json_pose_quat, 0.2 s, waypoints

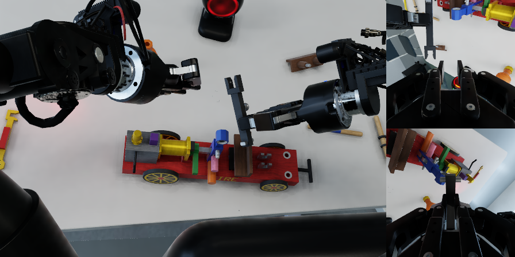R 310 -32 231, 17 66 -73, -45 71 54, 14. L 354 75 276, 29 -66 -69, 11 74 -66, 24. Camera 3 197 883, 41 -18 -89, -9 -98 16
{"right": {"position": [0.310, -0.032, 0.231], "rotation": [0.160, -0.186, 0.912, 0.329], "gripper": 0.014}, "left": {"position": [0.354, 0.075, 0.276], "rotation": [0.158, -0.004, 0.920, -0.358], "gripper": 0.024}}

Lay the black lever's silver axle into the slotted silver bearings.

{"right": {"position": [0.307, -0.050, 0.214], "rotation": [0.100, -0.067, 0.945, 0.303], "gripper": 0.000}, "left": {"position": [0.380, 0.121, 0.270], "rotation": [0.214, -0.092, 0.913, -0.335], "gripper": 0.026}}
